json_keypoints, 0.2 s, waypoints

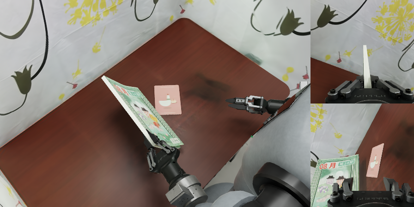R 254 -198 105, 84 45 -29, -8 -43 -90, 60. L 334 115 202, 96 -24 -16, -14 -88 46, 13. Camera 58 346 953, 37 -36 -85, -70 -72 0
{"right": {"points": [153.0, -252.0, 140.4, 257.6, -181.0, 141.3, 251.1, -215.2, 69.6]}, "left": {"points": [219.6, 144.0, 221.9, 332.2, 101.1, 209.8, 336.7, 129.7, 194.9]}}

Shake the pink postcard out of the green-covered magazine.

{"right": {"points": [153.3, -251.2, 140.8, 257.9, -180.1, 142.1, 251.5, -214.2, 70.1]}, "left": {"points": [226.1, 164.5, 212.1, 339.9, 127.9, 196.9, 342.5, 145.5, 187.8]}}
